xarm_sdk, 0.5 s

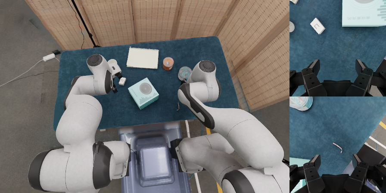R 324 -241 231, 0 0 -100, -81 -59 0, 63. L 407 230 228, 5 -3 -100, -88 -48 -3, 70. Camera -2 40 1146, 33 -1 -94, -6 -100 -1
right.set_servo_cartesian([324.4, -241.0, 231.4, -180.0, -0.2, -53.6])
right.set_gripper_position(633)
left.set_servo_cartesian([406.5, 230.0, 228.4, -178.4, -3.0, -61.3])
left.set_gripper_position(704)

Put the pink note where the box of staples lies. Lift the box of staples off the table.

right.set_servo_cartesian([316.9, -228.6, 125.1, -180.2, -0.2, -12.6])
right.set_gripper_position(464)
left.set_servo_cartesian([496.8, 206.6, 120.1, -179.9, -4.4, -30.1])
left.set_gripper_position(602)
